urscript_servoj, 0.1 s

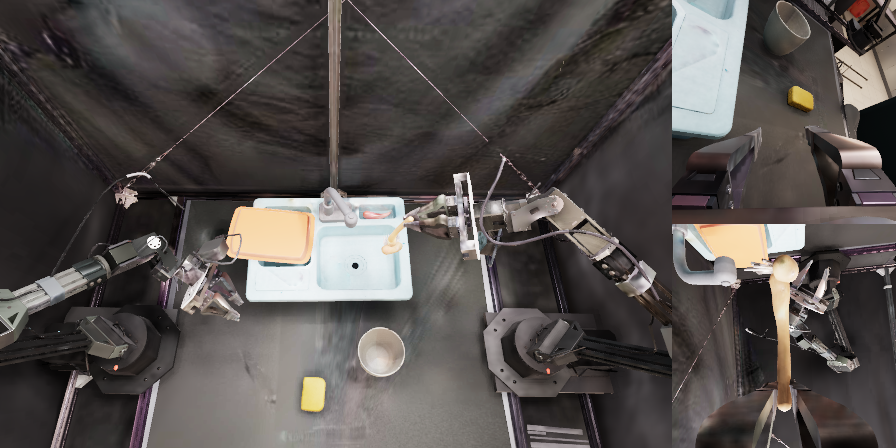R joints -44 -30 21 -131 -54 -49, 149 -132 412, 3 91 -41, -99 7 8, 8. L joints 53 -24 59 119 -68 -112, 61 207 161, -40 -72 -56, -81 0 59, 40. Camera -174 3 1055, 44 -1 -90, 1 -100 1
servoj([-0.7680, -0.5290, 0.3608, -2.2799, -0.9381, -0.8592]) # right
rq_move(227) # right
servoj([0.9269, -0.4127, 1.0252, 2.0708, -1.1792, -1.9618]) # left
rq_move(105) # left

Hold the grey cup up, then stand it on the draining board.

rq_move(255) # right
servoj([0.7191, -0.3395, 0.8972, 2.1262, -1.0973, -2.0101]) # left
rq_move(107) # left
